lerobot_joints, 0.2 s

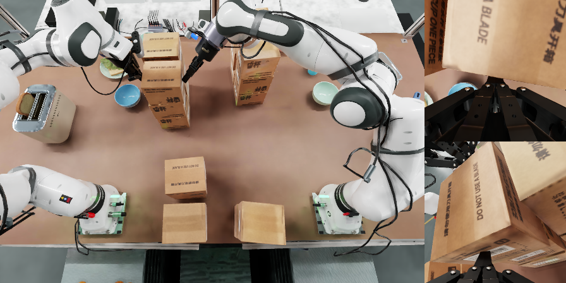R joints 28 41 21 -69 38 113 -39, 440 132 324, -42 63 -65, 78 -12 -61, 0. L joints -21 -16 -2 -134 -15 125 63, 447 306 324, 5 -24 -97, -98 -20 0, 0. Camera -96 15 1025, 36 1 -93, 0 -100 -1
{"right_j1.pos": 28.5, "right_j2.pos": 40.6, "right_j3.pos": 21.5, "right_j4.pos": -69.2, "right_j5.pos": 37.9, "right_j6.pos": 113.1, "right_j7.pos": -38.9, "right_grip.pos": 0, "left_j1.pos": -20.7, "left_j2.pos": -16.0, "left_j3.pos": -1.7, "left_j4.pos": -133.7, "left_j5.pos": -15.2, "left_j6.pos": 124.8, "left_j7.pos": 63.4, "left_grip.pos": 1}

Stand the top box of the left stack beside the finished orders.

{"right_j1.pos": 29.4, "right_j2.pos": 42.1, "right_j3.pos": 22.2, "right_j4.pos": -65.5, "right_j5.pos": 38.7, "right_j6.pos": 112.8, "right_j7.pos": -37.2, "right_grip.pos": 0, "left_j1.pos": -21.5, "left_j2.pos": -18.4, "left_j3.pos": -1.9, "left_j4.pos": -132.6, "left_j5.pos": -17.4, "left_j6.pos": 121.5, "left_j7.pos": 62.3, "left_grip.pos": 0}
